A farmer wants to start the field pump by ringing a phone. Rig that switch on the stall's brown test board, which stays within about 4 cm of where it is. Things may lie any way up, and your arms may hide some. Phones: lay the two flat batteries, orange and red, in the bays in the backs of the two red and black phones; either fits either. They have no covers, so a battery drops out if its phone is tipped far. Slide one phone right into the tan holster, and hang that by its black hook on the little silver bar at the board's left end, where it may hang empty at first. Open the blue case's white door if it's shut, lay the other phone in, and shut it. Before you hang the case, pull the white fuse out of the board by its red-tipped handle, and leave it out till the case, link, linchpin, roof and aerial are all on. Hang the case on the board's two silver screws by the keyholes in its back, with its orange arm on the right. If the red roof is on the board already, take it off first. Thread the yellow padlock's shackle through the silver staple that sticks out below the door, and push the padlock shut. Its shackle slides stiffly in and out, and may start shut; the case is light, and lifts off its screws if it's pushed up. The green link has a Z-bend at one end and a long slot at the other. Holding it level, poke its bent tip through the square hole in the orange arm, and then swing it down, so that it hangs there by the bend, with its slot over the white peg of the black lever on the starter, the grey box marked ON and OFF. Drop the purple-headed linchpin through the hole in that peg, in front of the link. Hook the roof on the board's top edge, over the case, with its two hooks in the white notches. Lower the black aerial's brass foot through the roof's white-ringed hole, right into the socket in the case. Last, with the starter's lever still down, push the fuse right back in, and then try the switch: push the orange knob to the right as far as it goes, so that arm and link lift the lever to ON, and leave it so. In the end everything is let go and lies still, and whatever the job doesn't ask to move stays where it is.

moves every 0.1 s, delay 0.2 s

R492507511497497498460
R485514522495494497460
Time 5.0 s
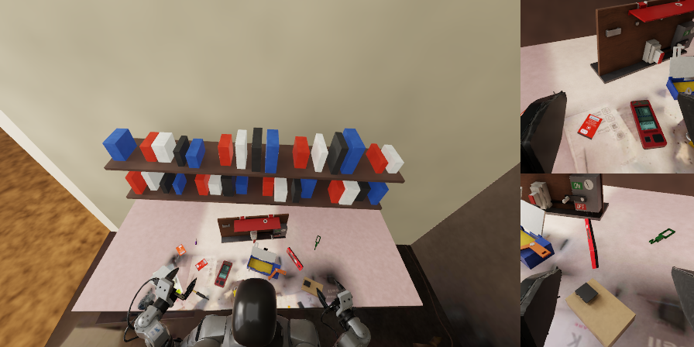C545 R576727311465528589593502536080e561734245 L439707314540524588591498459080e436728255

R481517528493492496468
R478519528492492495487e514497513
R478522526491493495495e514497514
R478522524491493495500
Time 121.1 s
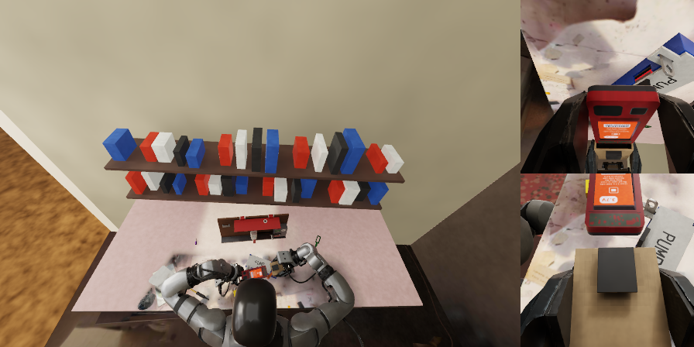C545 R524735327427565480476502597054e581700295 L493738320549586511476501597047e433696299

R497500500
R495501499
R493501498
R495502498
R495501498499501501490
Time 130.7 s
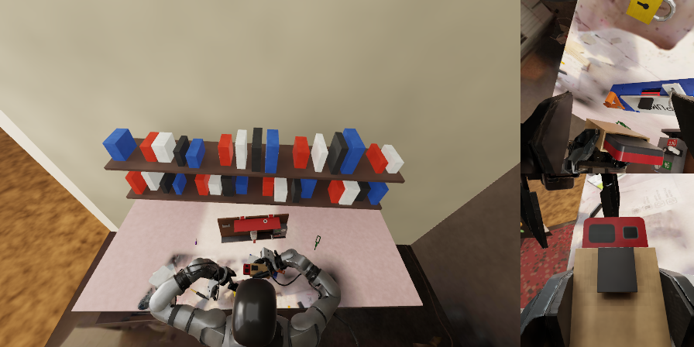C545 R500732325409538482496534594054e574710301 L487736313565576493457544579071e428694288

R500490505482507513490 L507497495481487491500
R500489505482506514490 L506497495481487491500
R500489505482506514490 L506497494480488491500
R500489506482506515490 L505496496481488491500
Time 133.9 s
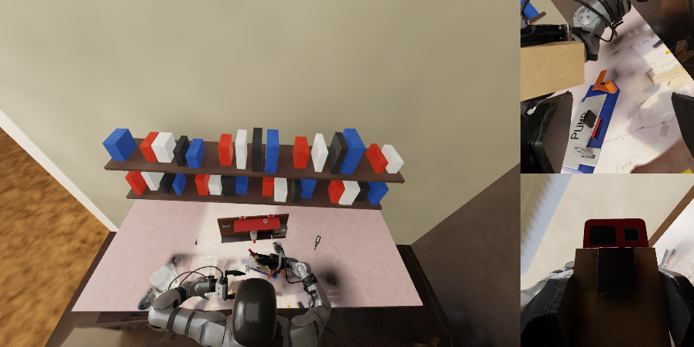C545 R502721334405470505478580555054e568726294 L494732312599510510503551414071e426702283

L505497502487495490500
L504497502486494490500
L504497502486494490500
L505496502487495490500
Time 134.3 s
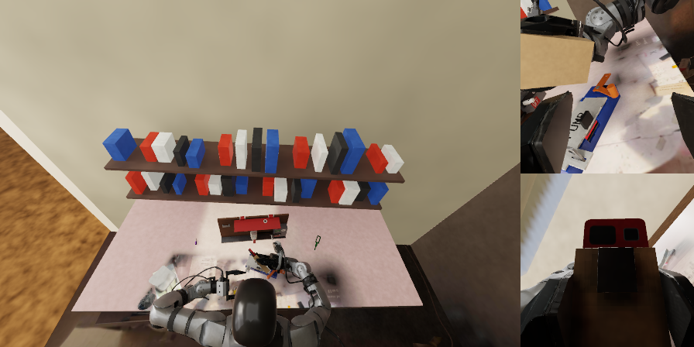C545 R502721334405470505478580555054e568726294 L495732313599503515513538408071e426704283

L505497502487495490500
L505497502486495489500
L504497502487495490500
L503497500491497493500
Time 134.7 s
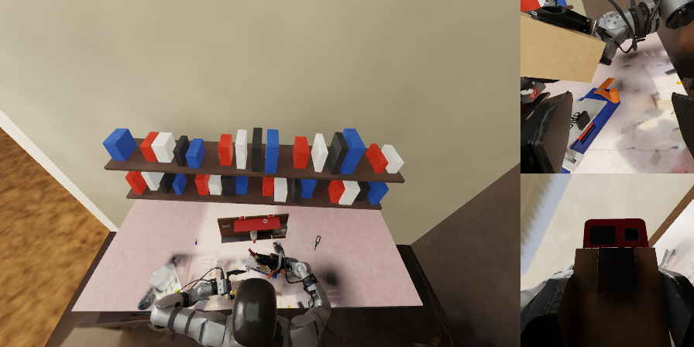C545 R502721334405470505477580555054e568726294 L497732314597496523523520405071e427706283

L502498499495499496500
L502498498497500497500
L502498498498500498500
L502498498
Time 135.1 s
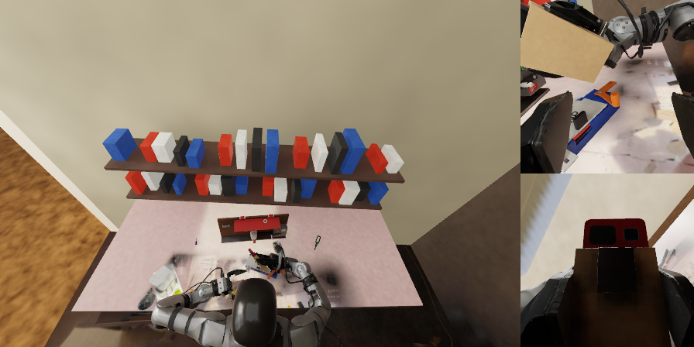C545 R502721334405470505477580555054e568726294 L497732315596493526526513404071e427707283

L502498498
hold
hold
L502499501493498494500
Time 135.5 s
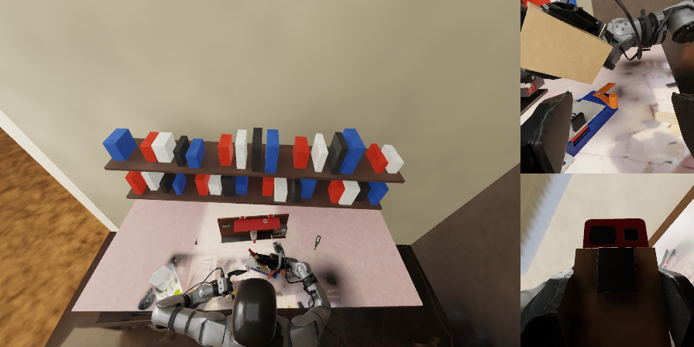C545 R502721334405470505477580555054e568726294 L497731315596493525526512404071e427707284

L503499503488495490500
L504499505484493487500
L504499506484493487500
L504498506484493486500
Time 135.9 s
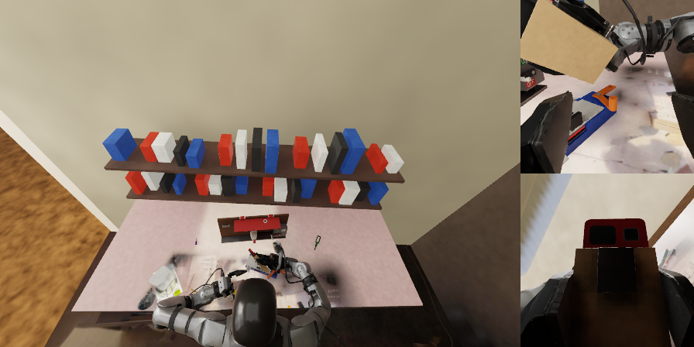C545 R502721334405470505477580555054e568726294 L498731315595489530531500405071e427709284

L504498506484494486500
L505498506484494486500
L505498506484494486500
L503498503489497490500
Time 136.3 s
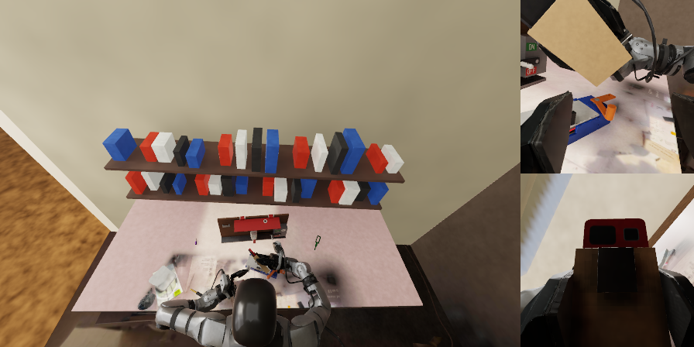C545 R502721334405470505477580555054e568726294 L500731318589482541537475410071e428714284

L503498502491497491500
L504498501491498490500
L505497501491498490500
L504497502491498491500
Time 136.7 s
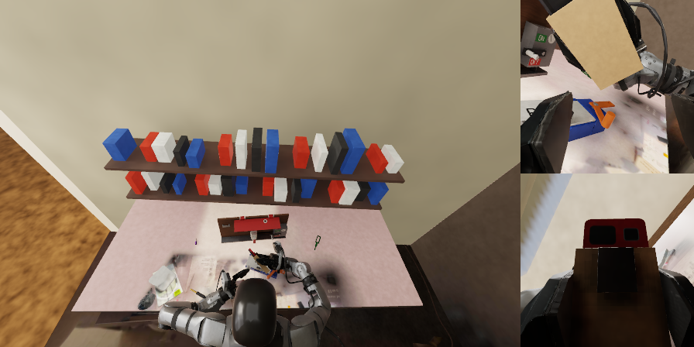C545 R502721334405470505478580555054e568726294 L501731319584478550537455419071e430717284

L504497501491498490500
L504497501490498490500e503510494
L503497500494499492500e502508494
L504495501495499493500
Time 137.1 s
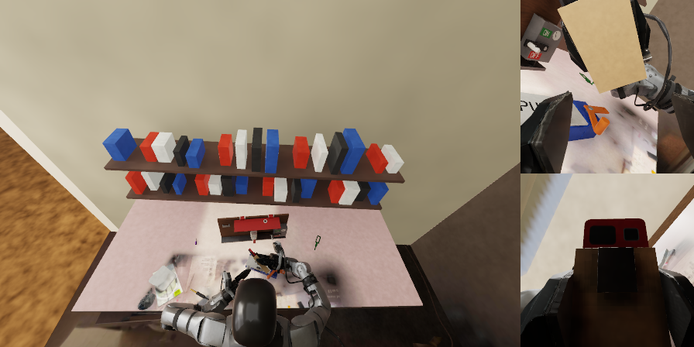C545 R502721334405470505478580555054e568726294 L502732320580476556535443426071e431720283

L506495502494499492500
L506496501492498490500
L504497501494499492500
L503497501494499492500
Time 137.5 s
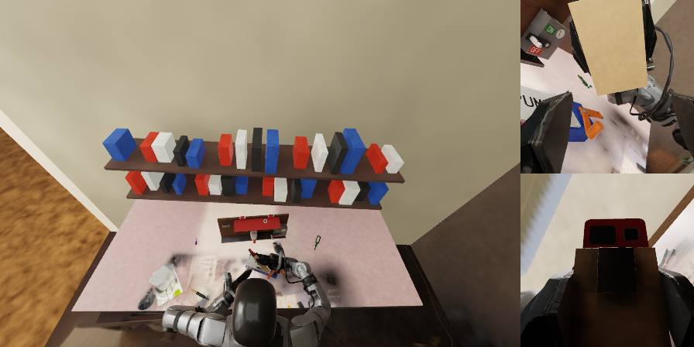C545 R502721334405470505478580555054e568726294 L503731321575475561530431434071e432723282

L504497501493498491500
L505496500491498490500
L503497500494499493500
L502497499497500496500
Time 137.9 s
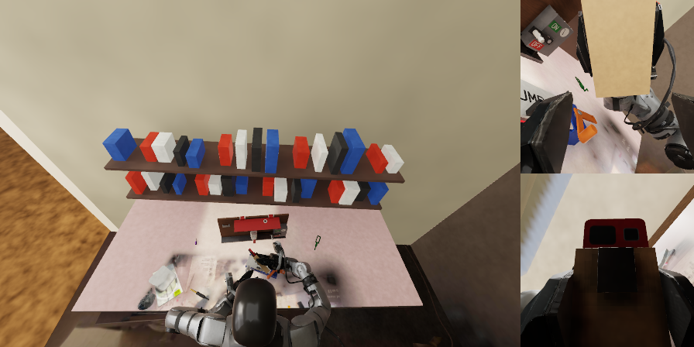C545 R502721334405470505478580555054e568726294 L504731322572474565526424441071e433725282

L502497498
L502496497
L502496498
L502496498
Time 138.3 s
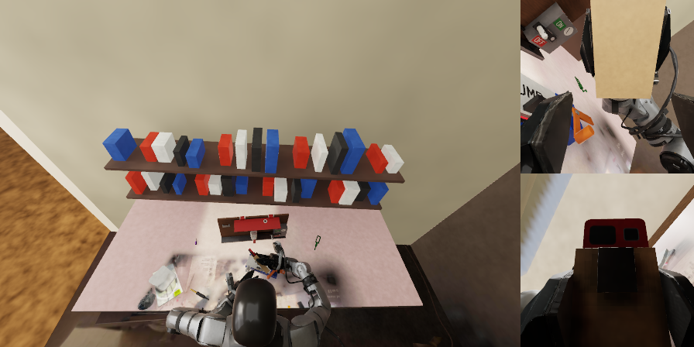C545 R502721334405470505478580555054e568726294 L505731323570475567524420445071e434726281

L501497498
L501497498
L501498499
hold
